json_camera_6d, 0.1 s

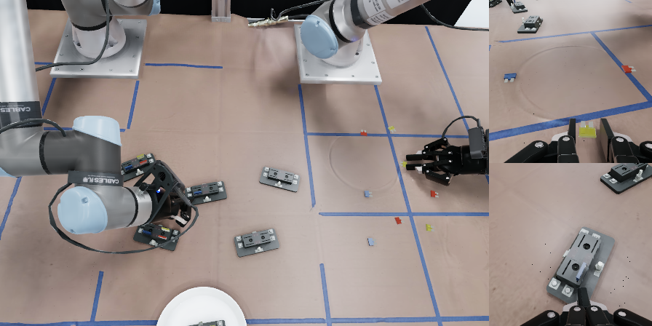R -133 90 839, 43 4 90, 66 67 -34, 0. L 442 -2 933, -87 4 49, 24 -84 49, 26. Camera 798, 6 -50 -86
{"right": {"position": [-0.133, 0.090, 0.839], "rotation": [0.618, -0.743, -0.257, 0.660, 0.668, -0.343], "gripper": 0.000}, "left": {"position": [0.442, -0.002, 0.933], "rotation": [-0.433, -0.545, -0.718, 0.235, -0.837, 0.493], "gripper": 0.026}}

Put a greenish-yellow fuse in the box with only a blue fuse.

{"right": {"position": [-0.134, 0.090, 0.839], "rotation": [0.618, -0.743, -0.256, 0.661, 0.668, -0.342], "gripper": 0.000}, "left": {"position": [0.442, 0.000, 0.936], "rotation": [-0.436, -0.546, -0.716, 0.236, -0.837, 0.494], "gripper": 0.026}}
